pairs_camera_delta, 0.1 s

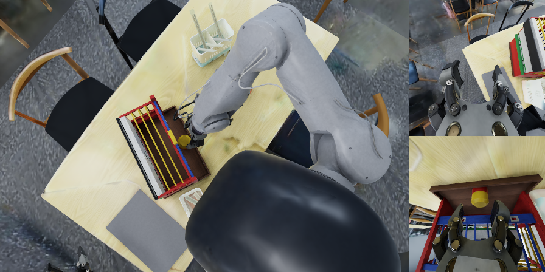R -49 2 1114, -29 27 92, 35 92 -16, 63. L -359 321 838, -43 -65 62, 86 -50 8, 69. Camera 1179, 0 -16 -99

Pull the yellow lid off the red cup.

R: position x=-5 y=+5 z=+6 rotation rx=-0.1 ry=-0.1 rz=-0.2 grip=+1 | L: position x=+0 y=+0 z=+0 grip=+1
